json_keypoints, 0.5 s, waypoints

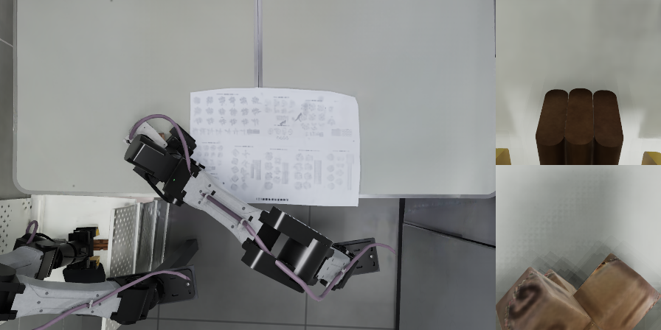R 324 148 37, 38 32 -87, 63 -78 -1, 85. L 100 419 -190, -3 -17 -98, 99 -12 -1, 59. Camera 217 -45 990, 4 -1 -100, -15 -99 0
{"right": {"points": [278.0, 109.3, 141.3, 291.3, 188.6, 37.8, 357.0, 106.5, 36.8]}, "left": {"points": [104.6, 439.6, -72.0, 139.5, 414.2, -190.7, 61.3, 423.4, -189.6]}}

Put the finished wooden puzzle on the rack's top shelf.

{"right": {"points": [274.6, 108.1, 152.6, 285.9, 190.4, 48.9, 356.7, 101.1, 48.4]}, "left": {"points": [107.7, 448.0, 72.7, 143.8, 426.2, -46.4, 64.9, 435.8, -45.6]}}
